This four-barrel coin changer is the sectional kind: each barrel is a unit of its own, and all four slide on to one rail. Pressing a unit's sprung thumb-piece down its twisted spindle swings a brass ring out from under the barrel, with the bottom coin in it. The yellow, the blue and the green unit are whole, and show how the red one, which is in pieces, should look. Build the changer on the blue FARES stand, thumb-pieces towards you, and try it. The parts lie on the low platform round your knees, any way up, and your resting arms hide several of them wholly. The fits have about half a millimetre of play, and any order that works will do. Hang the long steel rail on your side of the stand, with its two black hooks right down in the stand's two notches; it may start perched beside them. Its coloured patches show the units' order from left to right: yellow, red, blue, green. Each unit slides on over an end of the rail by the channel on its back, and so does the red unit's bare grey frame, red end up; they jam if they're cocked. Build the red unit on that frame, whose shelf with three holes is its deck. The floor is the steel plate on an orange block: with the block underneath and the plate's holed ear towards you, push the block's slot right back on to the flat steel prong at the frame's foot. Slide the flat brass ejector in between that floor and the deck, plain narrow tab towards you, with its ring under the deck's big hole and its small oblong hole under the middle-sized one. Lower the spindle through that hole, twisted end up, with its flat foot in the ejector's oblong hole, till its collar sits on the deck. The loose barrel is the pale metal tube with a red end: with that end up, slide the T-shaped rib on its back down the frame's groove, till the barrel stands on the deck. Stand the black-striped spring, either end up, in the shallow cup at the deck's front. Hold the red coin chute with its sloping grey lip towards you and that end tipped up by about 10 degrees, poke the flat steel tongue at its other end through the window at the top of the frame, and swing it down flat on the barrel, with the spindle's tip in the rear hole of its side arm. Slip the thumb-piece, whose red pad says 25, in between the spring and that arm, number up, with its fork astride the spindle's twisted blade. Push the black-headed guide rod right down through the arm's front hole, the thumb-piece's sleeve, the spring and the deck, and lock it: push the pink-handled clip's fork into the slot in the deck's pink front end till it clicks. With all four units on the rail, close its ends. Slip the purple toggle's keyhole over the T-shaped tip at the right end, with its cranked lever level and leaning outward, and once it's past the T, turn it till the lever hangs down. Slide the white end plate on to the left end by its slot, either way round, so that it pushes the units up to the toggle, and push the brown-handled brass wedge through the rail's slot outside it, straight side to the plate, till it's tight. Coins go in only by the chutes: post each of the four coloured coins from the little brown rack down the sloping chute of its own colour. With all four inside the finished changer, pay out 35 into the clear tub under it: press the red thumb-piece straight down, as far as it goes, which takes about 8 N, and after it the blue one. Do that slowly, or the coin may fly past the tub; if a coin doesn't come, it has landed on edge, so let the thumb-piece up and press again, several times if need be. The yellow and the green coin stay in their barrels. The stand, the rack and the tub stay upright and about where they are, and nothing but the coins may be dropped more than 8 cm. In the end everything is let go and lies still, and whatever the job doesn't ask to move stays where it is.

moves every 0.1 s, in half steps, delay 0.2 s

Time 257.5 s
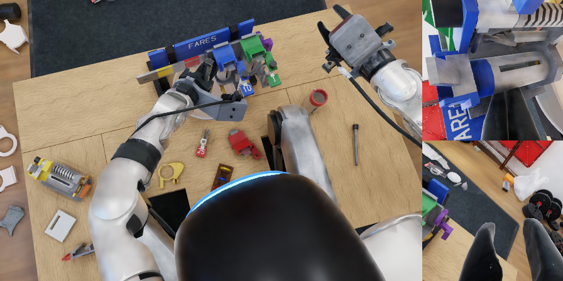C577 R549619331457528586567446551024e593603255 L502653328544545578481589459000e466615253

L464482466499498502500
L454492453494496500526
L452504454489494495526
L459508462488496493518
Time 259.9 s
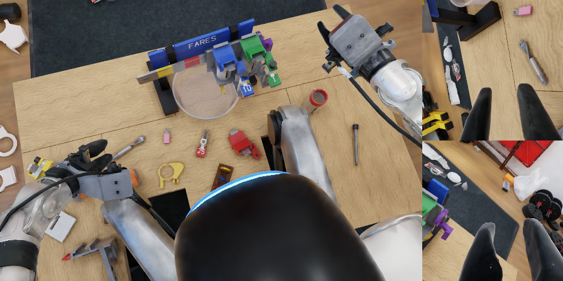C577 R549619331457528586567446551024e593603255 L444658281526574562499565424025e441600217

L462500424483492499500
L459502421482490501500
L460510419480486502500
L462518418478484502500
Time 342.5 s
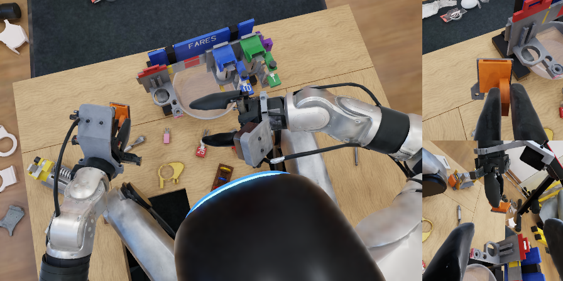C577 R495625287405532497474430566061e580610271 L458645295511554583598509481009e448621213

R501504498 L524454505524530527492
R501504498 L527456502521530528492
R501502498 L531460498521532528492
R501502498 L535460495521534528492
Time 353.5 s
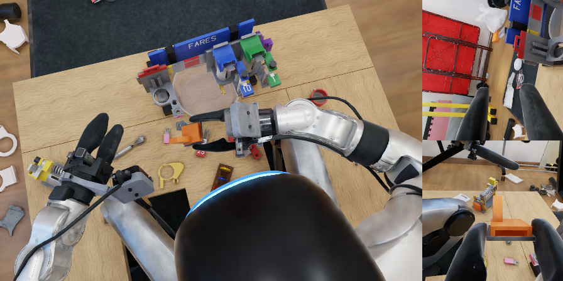C577 R493634284403524492491499600038e577619267 L456627290521516596519596480030e445608202

R512512498452504506490 L499508517534502529500
R513512499453504509490 L515508515534508529500
R513510501453506509490 L527506513534510529500
R513506501455506510490 L540506508532516528500
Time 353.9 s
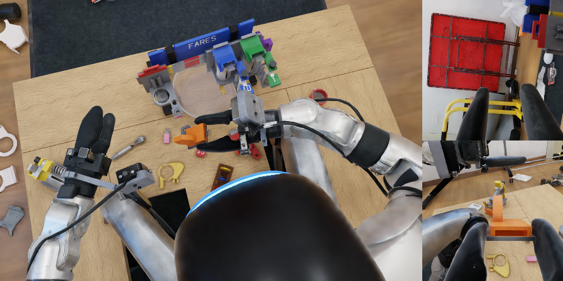C577 R495636284402519489494522597038e577620265 L456627293520501598505600498030e446615205

R513506501454506512490 L548506504532520528500
R514504503455504514490 L556506499530524527500
R516502504455504516490 L562508497529526525500
R517498505456506519490 L566508492527528524500
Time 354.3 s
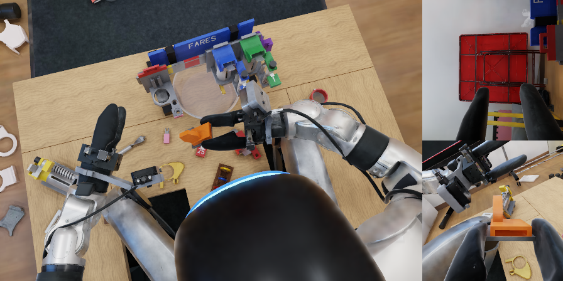C577 R497637285401510490495546589038e577622263 L463628295531485594490598518030e448620209

R517498505456506519490 L569508489526530521500
R517494507457506521490 L571510484526532521500
R519494508459506522490 L573510480524534521500
R520494508460508523490 L566512477520534519500
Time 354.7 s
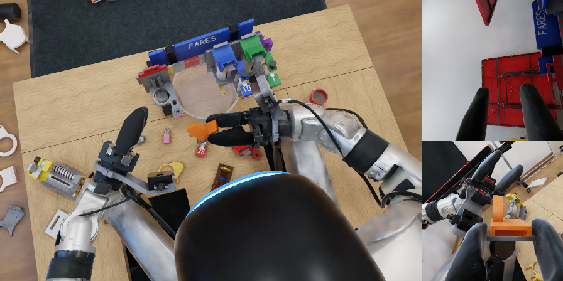C577 R499637287400497493493565576038e577623261 L474629293549476584483592537030e450623213

R519494508466506521490 L557510478517530516500
R515494506473506517490 L549508481514526512500
R510496502482502512490 L533506488510516506500
R505498498489500506490 L526504489508514506500
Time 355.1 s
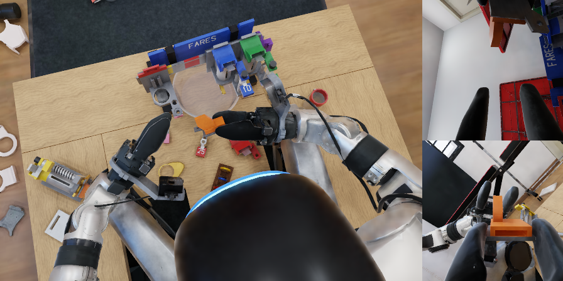C577 R502635289401485499488577563038e577625259 L483630290565473571482585549030e450624216

R502500494494500504490 L524502488507514505500
R500500494 L526502489507514505500
R500500494 L526502489507514505500
R500500494 L523502490507512505500
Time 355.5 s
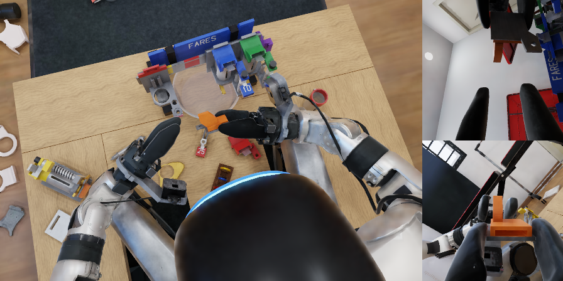C577 R503635289401483501487579560038e577625259 L486631288571472565483583553030e451624218

R500500494 L522500489507512503500
R500500494 L522500489507512503500
R500500494 L518498494506508502500
R500500494 L512498496504504502500
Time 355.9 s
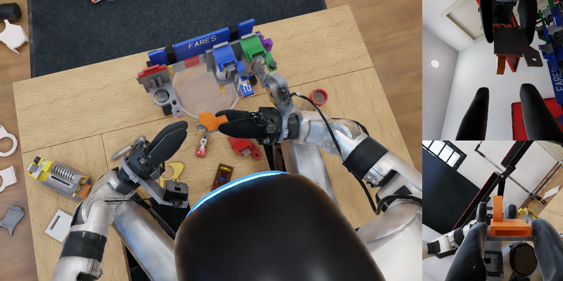C577 R503635289401483501487579560038e577625258 L489632286575472560485581557030e451624219

R500498494 L509496499
R500500496 L509496499
R500500496 L510496497
R500500496 L509496499
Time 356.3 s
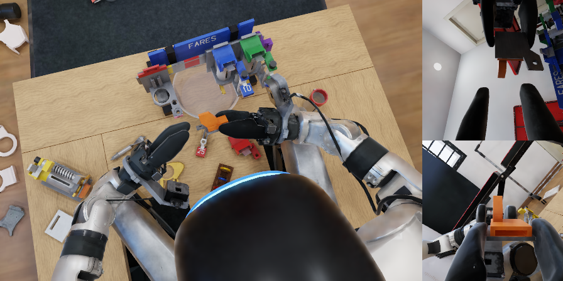C577 R503635289402483501487579560038e577625258 L490632286576472559485580558030e451624219

L509496499
R500500496 L510498497
R500500496 L509496499
L509496499
L509496499
L509496499
L507496499
L507496499
L505496498
L504496500
L503498499
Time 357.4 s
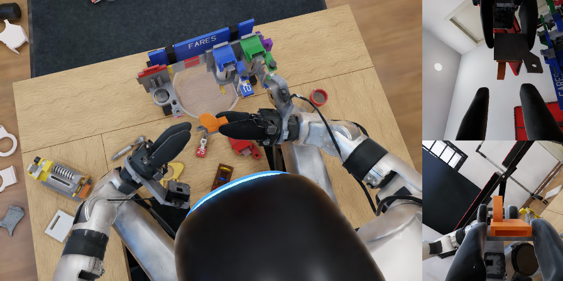C577 R503635289402482501486579559038e577625258 L490632286576472558485580558030e451625219

hold
L514492508499502502500
L522488515
L527484518498502504500
L519488512
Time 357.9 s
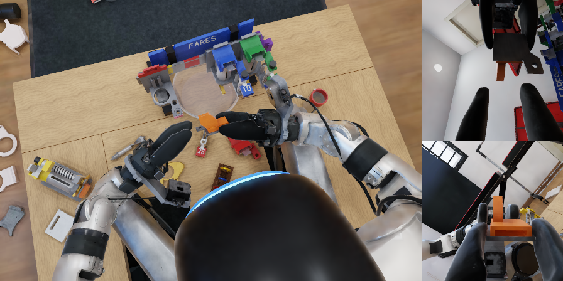C577 R503635289402482501486579559038e577625258 L492631288577473558484580558030e451625220

L516490509
L516492509
L516490509
L516490509
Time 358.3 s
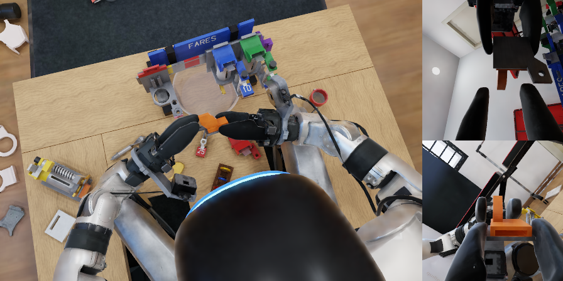C577 R503635289402482501486579559038e577625258 L494631290577475558483580557030e452625222

L516490509
L518490509
L512490507
L507492503
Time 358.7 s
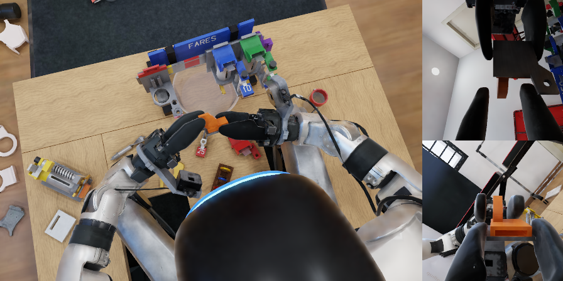C577 R503635289402482501486579559038e577625258 L497630291577475558483580557030e452625223

L504492502
L502492501
L503492499
L503494499
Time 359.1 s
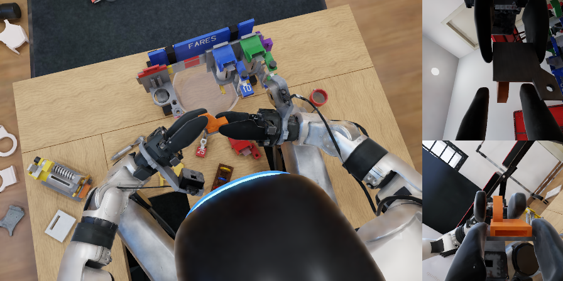C577 R503635289402482501486579559038e577625258 L497629292577475558483580557030e453625224

L503494499
L503494499
L503494499
L502494501503502499470
L502496501503502499470
L502496501501500498483
L502498501501500498492
L502498501501500498492
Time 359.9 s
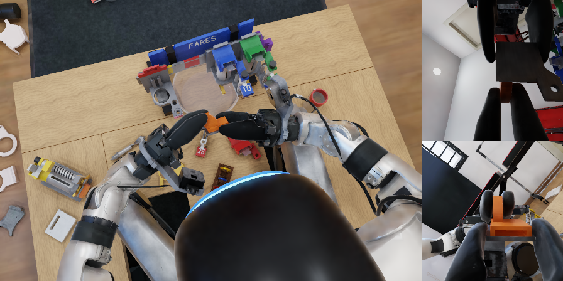C577 R503635289402482501486579559038e577625258 L498629292578474557484580558009e453625224

L502498501500500500492
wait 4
R500500500500500500516
R500500500501500498516
R500500500501500498513
L501494498
L501494498
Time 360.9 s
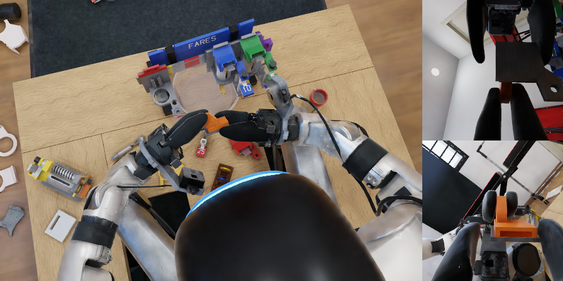C577 R503635288402482500485579559052e577625258 L498629292578475558483580557009e453625224

R501502503 L501496498
hold
R517504501
R528506501
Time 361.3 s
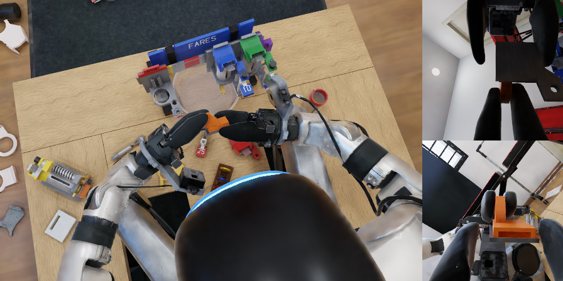C577 R503635288402482500486579559052e577625258 L498629292578475558483580557009e453625224

R532506502
R522504505
R519504506
R519504506
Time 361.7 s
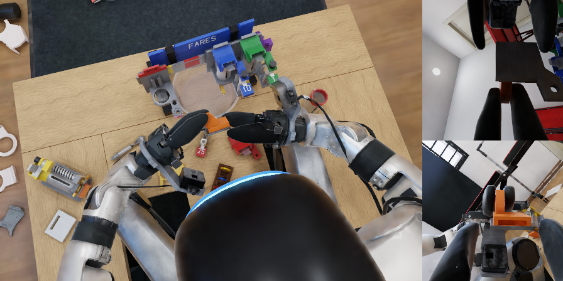C577 R507636288402482500486579559052e579624257 L498629292578474558484580558009e453625224

R520506504
R520506504
R520506504
R520506504
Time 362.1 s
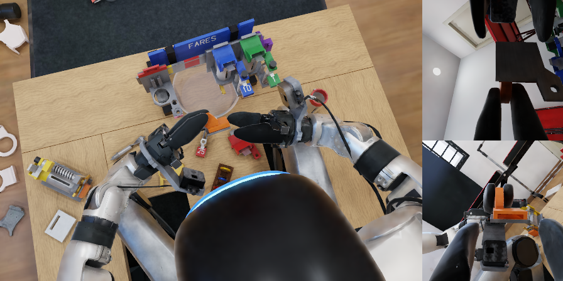C577 R510636288402482500485579559052e580623257 L498629292578474557484580558009e453625224

R516506504
R508504506
R505504504
R505504504
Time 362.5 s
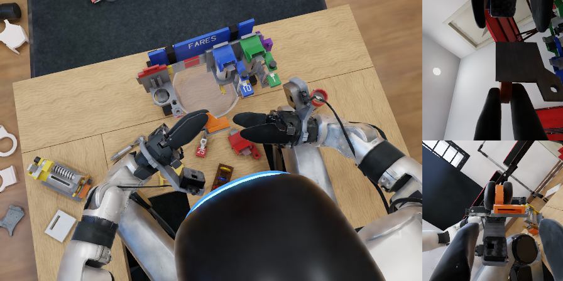C577 R512637288402482500485579559052e581623256 L498629292578474557484580558009e453625224

R505504504
R503504503
R503504503
R503504503
R503504503
R505504504
R503502503
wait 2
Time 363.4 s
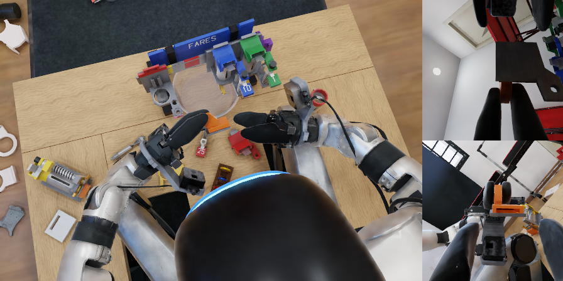C577 R512637288402482500486579559052e581623256 L498629292578474557484580558009e453625224

hold
L497498503497498492492e503502499
L488494508491494475492e507510499
L474494515481488451492e514516497
L459498522473480433492e519522495
L446504526473476428492e519522495
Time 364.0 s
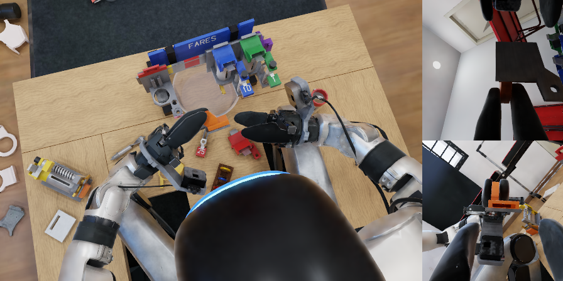C577 R512637289402482501486579559052e581623256 L496628293572467561493584554009e454627224

L448512522475478434492e519520495
L459514516482484454492e514514497
L480512507490492477492e508508497
L496508500494498493492
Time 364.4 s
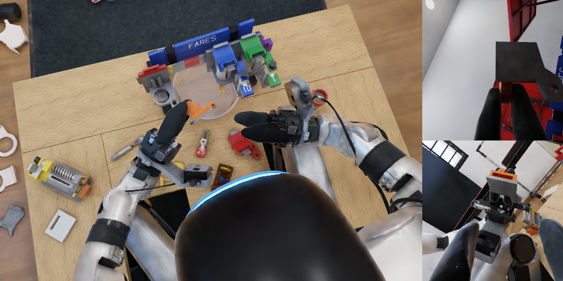C577 R512637289402482501486579559052e581623256 L487628297546452575520588543009e457630223

L503506499
L503506497
L503504497
L503504497
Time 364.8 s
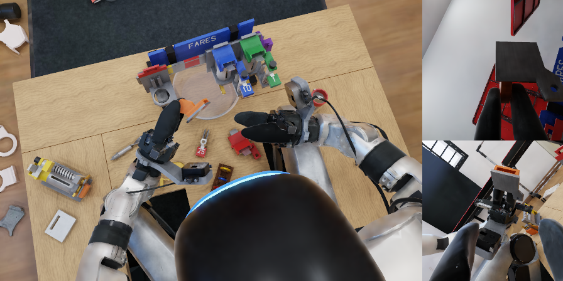C577 R512637289402483501486579559052e581623256 L486628297543452576522588542009e457630223

L503504497
L505506498
L503504499
L503504499
L503504499
L503504499
L503504499
L503504499
L503504499
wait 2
L500500500501500498492e502502501
L497500503499498491492e504504502
L489498506498494484492e506506500
L479496509494490474492e508506501
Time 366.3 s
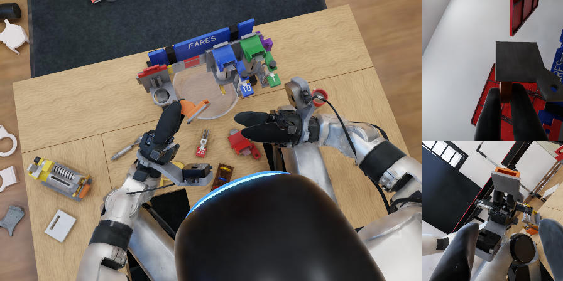C577 R512637289402483501486579559052e581623256 L487629297543452576524588541009e458631223

L471498512493486465492e511508500
L466502514492484456492e513510501
L460508514490480451492e516512502
L451518514485478446492e517512501
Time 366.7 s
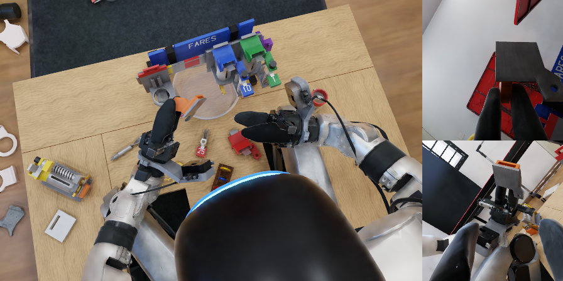C577 R512637289402483501486579559052e581623256 L483629299528448581537584540009e459632223

L446528515483476441492e520514499
L447538513482474439492e521514502
L445550508480470438492e522514500
L446562504478468437492e523514501
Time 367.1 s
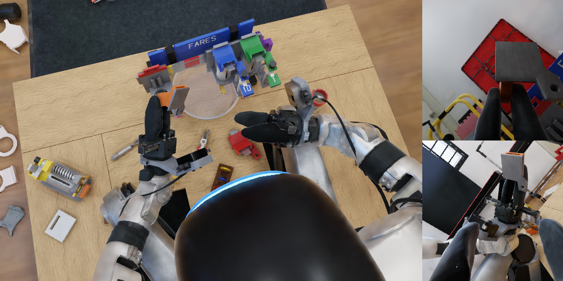C577 R512637289402483501486579559052e581623256 L475633301498452588558571540009e463634223

L451574499476468438492e523514501
L457584493475470440492e523512501
L465592486472470441492e524512499
L473596480471470443492e524512499
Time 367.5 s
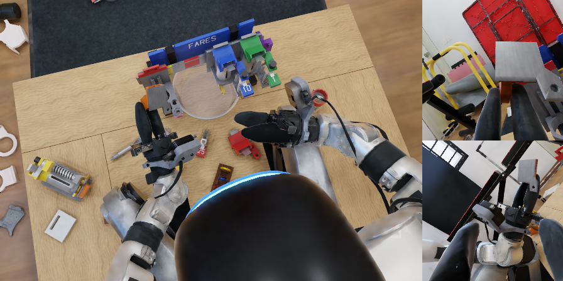C577 R512637289402483501486579559052e581623256 L466645301465471589573551545009e467637223

L482594475472470447492e524510499
L492592473472474452492e522508500
L499588470474476457492e520508499
L507580468477480462492e520506499
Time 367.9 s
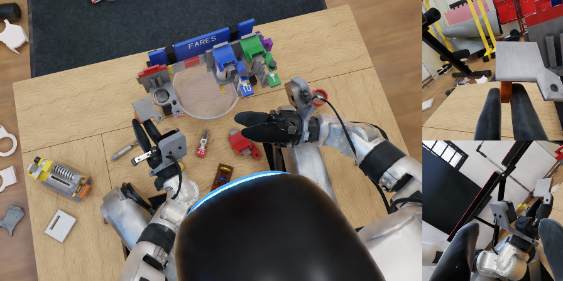C577 R512637289402483501486579559052e581623256 L461661297443501582578533553009e471639223

L508570469479482468492e516506498
L512556475483486473492e513504499
L513542479486490481492e511504500
L514528486492496488492e507502499
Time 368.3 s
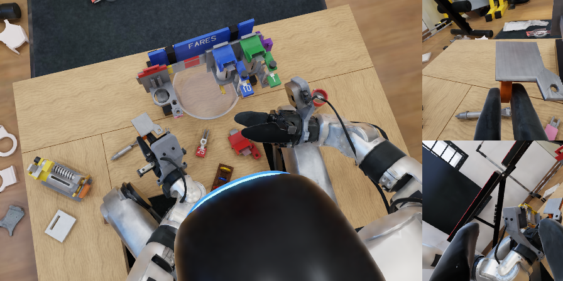C577 R512637289402483501486579559052e581623256 L461674291435525572576524560009e474640223

L511514494495500496492e503502499
L509504499
L508500501
L508500501
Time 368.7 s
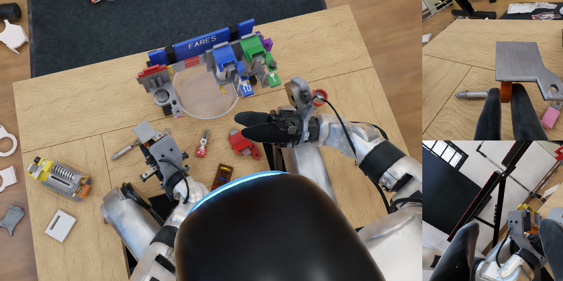C577 R512637289402483501486579559052e581623256 L461677290434530569575523562009e475640223

L509498504
L509498504
L509498504
L509498504
L509498504
L507498503
L506498502
L504496502
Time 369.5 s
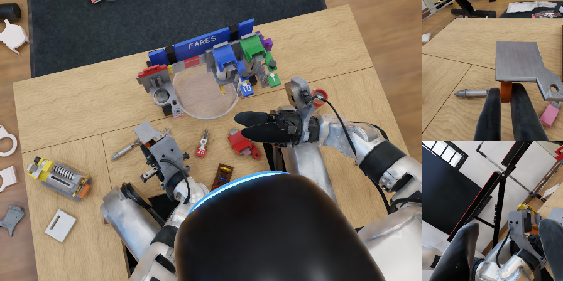C577 R512637289402483501486579559052e581623256 L462677290435530569576523561009e475640223

L503496503
L503498503
L502498501
hold
L501496503
L508498506503506497492e498500499
L524504516505516489492e499500497
L544508529508530480492e499500497
L558508532510538471492e498500495
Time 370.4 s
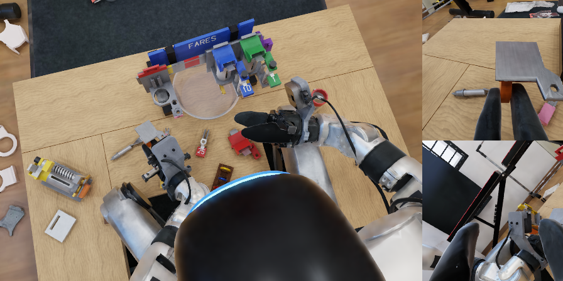C577 R512637289402483501486579559052e581623256 L464678291438531572579521558009e475640223

L565504531510540470492e499500493
L561500525511536474492e499500493
L544496518510526480492e500500496
L523498507506512490492e499500497
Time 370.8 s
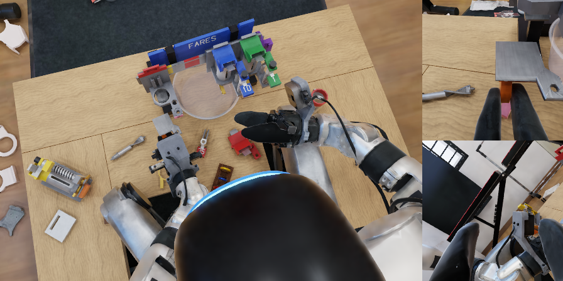C577 R512637289402483501486579559052e581623256 L474679296462535585592505539009e475640222

L506502500502504496492
hold
hold
hold
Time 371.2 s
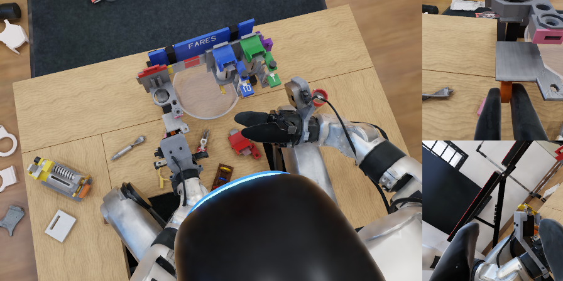C577 R512637289402483501486579559052e581623256 L477679297468535588594500534009e475640222

hold
R489518506499510491533
R477534510499520480533
R472540515500528474520
R474538515501530472500
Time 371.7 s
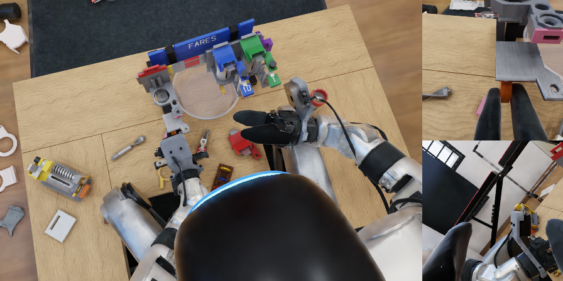C577 R511640290401488506494580559081e581623255 L477679297468535588594499534009e475640222

R480534518500532474500
R484530519501534477500
R492524520500534478500
R495520522499534480500
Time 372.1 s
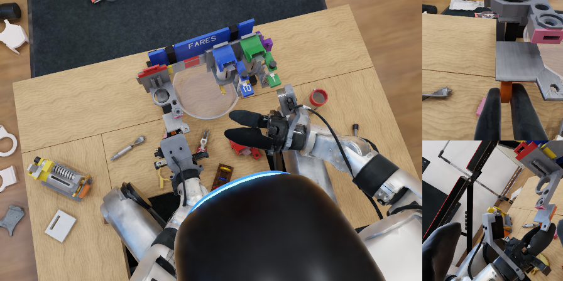C577 R507647293404504526519580556085e580626251 L477679297468535588594499534009e475640222

R498510514501522487500
R501508513500522489500
R505510513498522488500
R504508510498522488500
